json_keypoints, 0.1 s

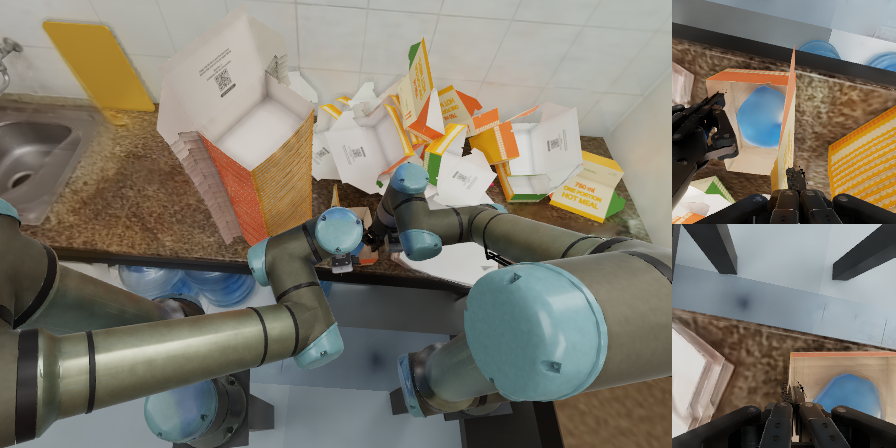R 360 -125 45, 0 12 -99, -1 99 12, 3. L 355 -10 173, 50 -7 -87, -2 100 -9, 0. Camera -64 64 914, 50 -9 -86, -10 -99 4
{"right": {"points": [361.0, -139.0, 164.5, 360.6, -136.2, 43.9, 360.3, -112.9, 46.8]}, "left": {"points": [295.8, -1.4, 276.4, 355.2, 0.4, 171.6, 355.7, -19.6, 173.5]}}

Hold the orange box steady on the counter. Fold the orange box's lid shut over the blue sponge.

{"right": {"points": [361.2, -139.0, 164.4, 360.8, -136.0, 43.9, 360.5, -113.1, 46.7]}, "left": {"points": [296.2, -6.7, 275.9, 356.1, -7.7, 171.5, 356.5, -27.5, 173.8]}}
